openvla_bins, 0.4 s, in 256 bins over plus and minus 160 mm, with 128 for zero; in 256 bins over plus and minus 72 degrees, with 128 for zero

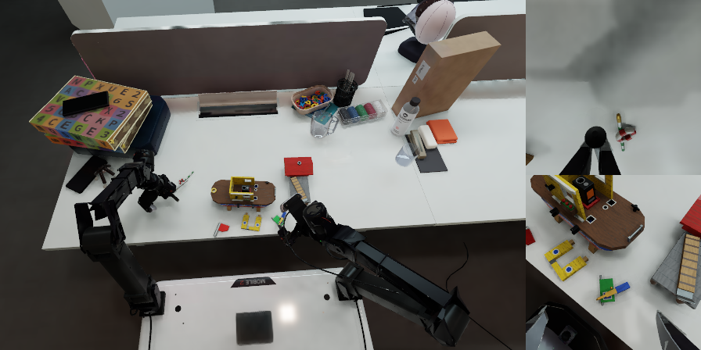R 89 137 912, -47 -13 87, 76 -56 33, 88. L -329 55 1055, 23 26 94, -74 -57 34, 6. Camera 981, -1 -50 -87

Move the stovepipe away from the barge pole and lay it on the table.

128 128 128 128 128 128 255 94 140 124 129 125 121 0
